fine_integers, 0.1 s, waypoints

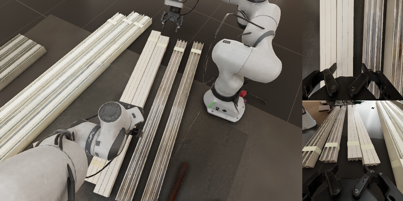R 495 -732 62, -15 66 -74, 98 21 -1, 88. L 277 -14 62, 4 -13 -99, -96 -30 0, 88. Camera 39 135 886, 27 -38 -88, -82 -57 0
49500,-73243,6152,-15673,-19384,-5965,8786,27682,-1356,6196,24590,-18118,1680,8840

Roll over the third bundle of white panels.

49864,-73279,5790,-14426,-19430,-6186,8823,28402,-197,6196,24487,-18261,1718,8794
